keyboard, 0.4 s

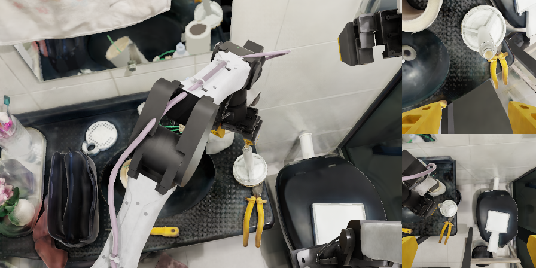R 274 471 375, -11 88 46, 98 2 18, 94. L 80 817 382, 10 98 -19, 91 -17 -38, 57. Camera 1027, 0 90 43, 100 0 0

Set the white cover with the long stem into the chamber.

L> d4 f11 w1 x1
